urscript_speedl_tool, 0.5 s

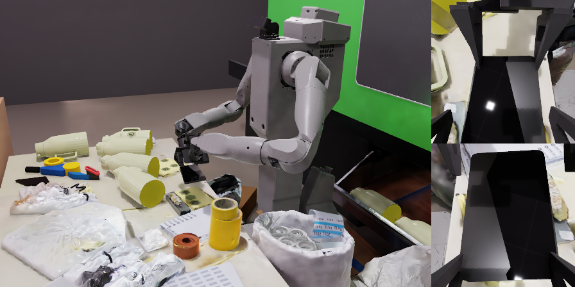R -129 790 1856, 22 63 -75, -96 1 -27, 75. L -114 747 1780, -22 71 67, 95 0 31, 90. Camera 925, 0 34 94, 100 0 0

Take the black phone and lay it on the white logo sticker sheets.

speedl(in_tool([0.005, 0.001, 0.006, 0.05, 0.00, -0.04]), a=5) # right
rq_move(157) # right
speedl(in_tool([-0.008, -0.001, 0.004, 0.00, 0.00, -0.01]), a=5) # left
rq_move(0) # left
